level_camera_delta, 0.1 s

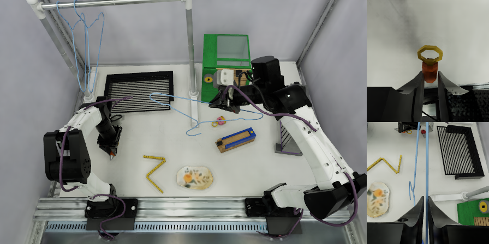R 63 628 427, -91 38 17, 8 -23 97, 4. L -336 922 396, 1 100 -6, 99 -1 -13, 20. Camera 980, -4 87 50, 100 4 0

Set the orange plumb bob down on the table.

R500500500500500500496 L493521486492495504480
